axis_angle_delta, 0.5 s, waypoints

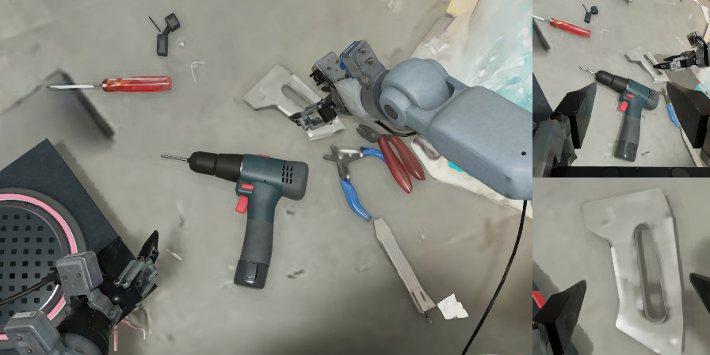R 544 -119 59, 35 39 -85, 47 -86 -20, 86. L 336 200 344, 67 -43 -60, -18 -89 43, 58. Camera 141 76 1336, 22 -7 -97, -28 -96 0

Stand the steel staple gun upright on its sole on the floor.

right position: 1.3 0.7 -2.1; rotation: -0.99 0.00 0.11 12.2; gripper: 8.8
left position: 0.0 0.0 0.0; rotation: 0.64 -0.66 -0.39 0.1; gripper: 5.8
